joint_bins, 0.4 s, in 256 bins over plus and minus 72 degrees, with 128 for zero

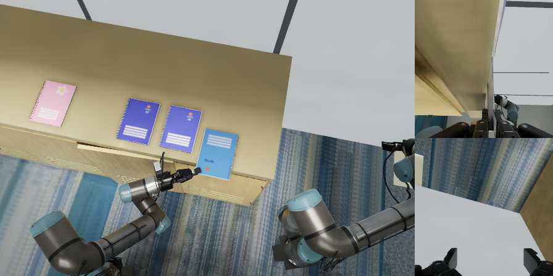R joints 15 -97 91 -92 -63 -70, 369 -861 405, 48 0 -88, 4 100 2, 88. L joints 33 -78 122 -224 -113 90, 358 -31 406, 17 -99 0, 0 0 100, 10. Camera 6 -21 1753, 34 -5 -94, -14 -99 0

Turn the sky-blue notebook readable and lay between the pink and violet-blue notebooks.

128 128 128 128 128 128 255 127 126 127 131 129 128 0
